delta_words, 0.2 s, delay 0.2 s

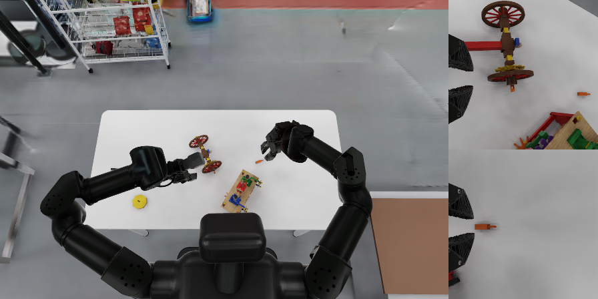R 170 1275 484, -24 97 -7, 32 1 -95, 19. L -141 1193 383, 30 91 30, 36 18 -91, 20. Camera 1346, -1 93 37, 100 1 0

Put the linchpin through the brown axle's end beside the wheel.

R left 8 down 34 near 4 tipaway 0 open 5 L right 0 tipaway 0 close 1
